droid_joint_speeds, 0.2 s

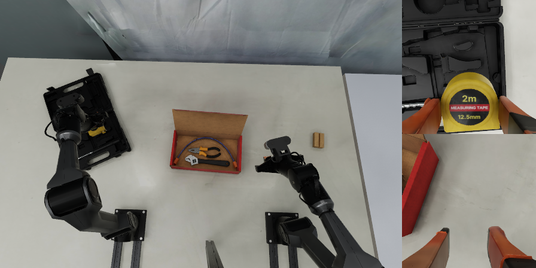R joints 13 66 -34 0 39 0, 238 -232 139, 39 10 -91, 26 -97 0, 36. L joints 23 100 -73 1 55 -4, 346 433 154, 20 5 -98, 41 -91 4, 55. Camera 60 22 971, 31 0 -95, 2 -100 0

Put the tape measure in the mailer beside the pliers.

[0.00, 0.00, 0.00, 0.00, 0.00, 0.00, 0.64, -0.31, -0.29, 0.24, 0.02, -0.01, -0.22, 0.51]
